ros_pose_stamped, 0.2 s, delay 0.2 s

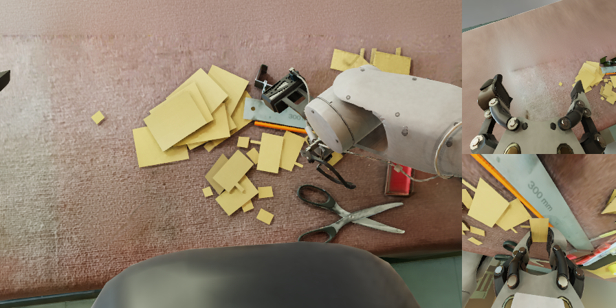R 382 -164 16, 1 -2 -100, 60 -80 2, 30. L 459 344 262, 81 -21 -55, -27 -96 -2, 121. Camera 184 3 928, 21 -1 -98, -3 -100 0
right_pose: {position: {x: 0.3823, y: -0.1642, z: 0.0156}, orientation: {x: 0.950, y: 0.314, z: 0.004, w: 0.010}}
right_gripper: {position: 0.0299}
left_pose: {position: {x: 0.4590, y: 0.3436, z: 0.2624}, orientation: {x: 0.871, y: -0.126, z: 0.471, w: 0.055}}
left_gripper: {position: 0.1206}

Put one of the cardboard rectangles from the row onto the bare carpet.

right_pose: {position: {x: 0.3808, y: -0.1556, z: 0.0532}, orientation: {x: 0.949, y: 0.314, z: 0.006, w: 0.010}}
right_gripper: {position: 0.0261}
